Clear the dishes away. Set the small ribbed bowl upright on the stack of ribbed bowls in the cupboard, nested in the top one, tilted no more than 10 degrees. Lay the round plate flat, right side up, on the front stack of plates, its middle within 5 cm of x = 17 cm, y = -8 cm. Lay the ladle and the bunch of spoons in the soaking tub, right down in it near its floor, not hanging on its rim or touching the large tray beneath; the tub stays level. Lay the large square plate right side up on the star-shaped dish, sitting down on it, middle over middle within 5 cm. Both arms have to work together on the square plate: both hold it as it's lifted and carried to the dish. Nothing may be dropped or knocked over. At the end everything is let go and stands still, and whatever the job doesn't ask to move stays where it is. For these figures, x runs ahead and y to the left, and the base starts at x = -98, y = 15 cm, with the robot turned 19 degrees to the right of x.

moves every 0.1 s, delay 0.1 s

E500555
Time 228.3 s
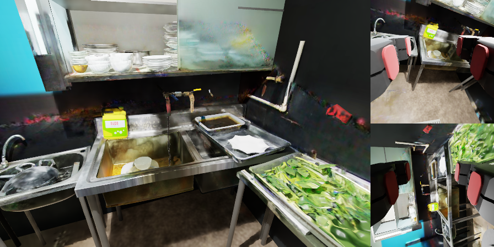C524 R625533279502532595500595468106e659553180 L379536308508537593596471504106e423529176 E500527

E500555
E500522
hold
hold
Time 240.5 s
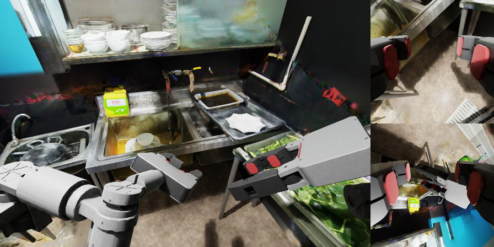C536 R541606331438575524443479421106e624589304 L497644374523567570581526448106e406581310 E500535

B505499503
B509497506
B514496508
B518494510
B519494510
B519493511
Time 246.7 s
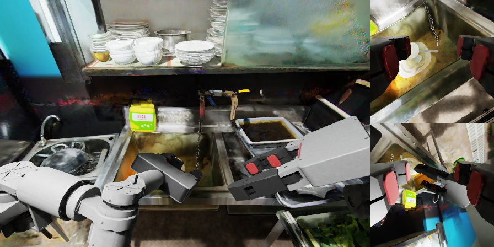C536 R542608332438575524444479420106e625591306 L497646375523567570582526449106e406583311 E500535

B519493510
B519492510
B519492510
B519492511
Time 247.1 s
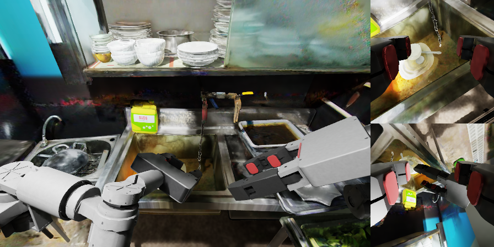C535 R541606331438575524443479421106e623589304 L496643374523567570581526448106e405581311 E500535

B519493511
B519493511
B519493511
B519493511
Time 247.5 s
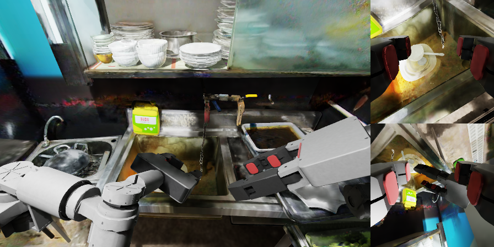C536 R545607328438575524444479420106e628590302 L500645370522567571582526449106e410582306 E500535

B519493510
B519493511
B519493511
B519493511
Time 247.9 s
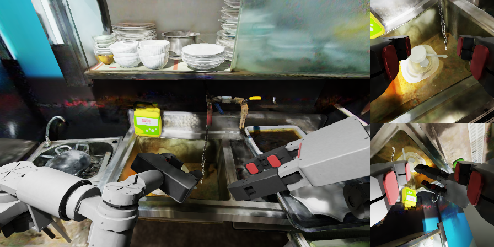C536 R542607333438575524444479420106e626590307 L497645375522567571582526449106e407582311 E500535

B519494510
B519494510
B519494510
B519494511
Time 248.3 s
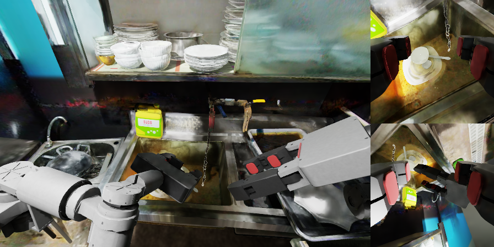C535 R544606331438575525443479421106e626588304 L500643374524567570581526448106e408580311 E500535

B519494511
B519495511
B519495511
B520495511
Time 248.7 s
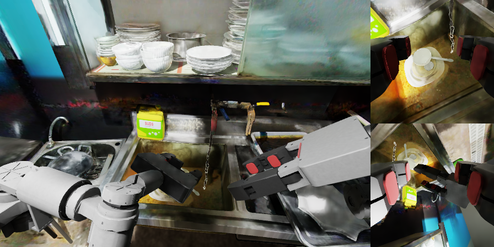C535 R541605331438575525443479421106e624588304 L497643374524567570581526448106e406580311 E500535

B520495511
B520495510
B520495510
B520496510
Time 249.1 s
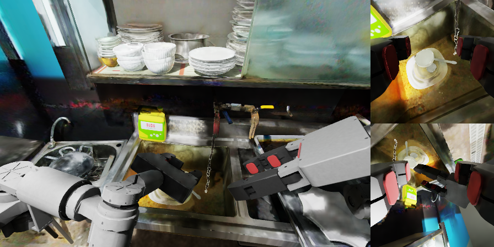C535 R540607334438575524444479420106e623590308 L495644377523567570582526449106e405582313 E500535

B520496511
B520496511
B520496511
B520495511
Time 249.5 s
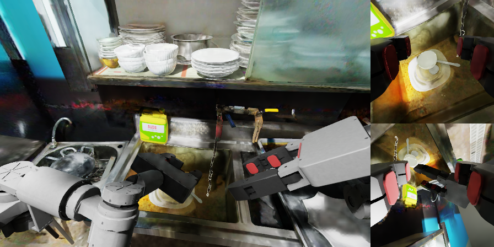C536 R543607329438575524443479421106e626590302 L499645371523567570582526448106e408582308 E500535

B520495511
B520495510
B520495510
B520496510
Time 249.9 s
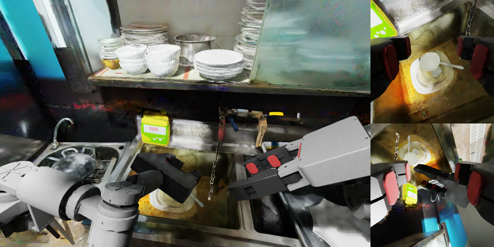C535 R543603332438575524443479421106e626586305 L499640375523567570581526448106e408578312 E500535

B520496511
B520496511
B520496511
B520495511
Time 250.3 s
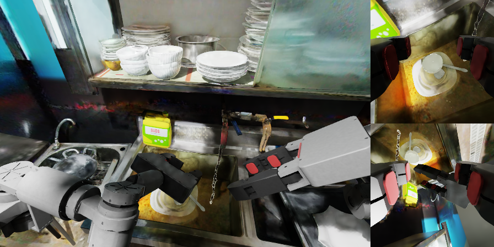C536 R542607333438575523445479420106e626590307 L497644374522567571582526450106e407582309 E500535

B520495511
B520495511
B520495510
B515497508
